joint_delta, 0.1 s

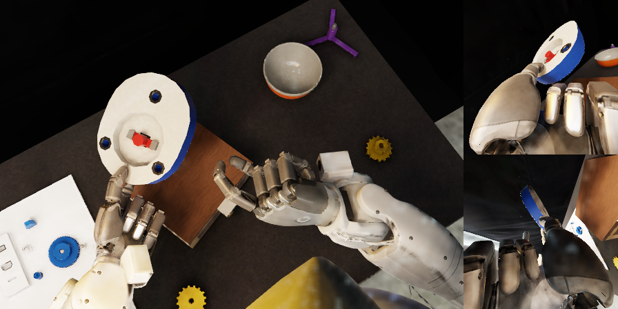R joints -7 -28 75 122 133 -37 -13, 395 -68 281, 96 30 -1, 14 -50 -85, 39, tips -46 -70 196, -43 -120 200, -22 -78 99, -2 -81 93, 16 -87 81. L joints 52 -58 17 116 49 -27 9, 473 72 237, 68 -66 32, 10 -34 -93, 30, tips -44 77 191, -43 120 197, -20 79 100, 0 81 94, 18 85 83. Camera 222 31 955, 26 -15 -95, -50 -86 0

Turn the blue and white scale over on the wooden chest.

R475474516511507482497501 L498496494500490502497470i500500500
